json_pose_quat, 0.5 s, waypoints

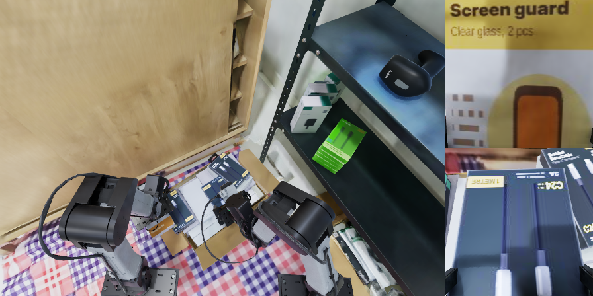R 273 17 326, 59 43 -68, 59 -81 0, 83. L 225 276 307, 19 21 -96, 60 -80 -5, 90. Camera -8 31 1226, 49 1 -87, 4 -100 2
{"right": {"position": [0.273, 0.017, 0.326], "rotation": [0.122, -0.872, -0.286, -0.378], "gripper": 0.083}, "left": {"position": [0.225, 0.276, 0.307], "rotation": [0.070, -0.939, -0.312, -0.127], "gripper": 0.090}}

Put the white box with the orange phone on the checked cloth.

{"right": {"position": [0.290, 0.081, 0.291], "rotation": [0.125, -0.865, -0.290, -0.390], "gripper": 0.061}, "left": {"position": [0.197, 0.337, 0.286], "rotation": [0.051, -0.947, -0.284, -0.141], "gripper": 0.068}}
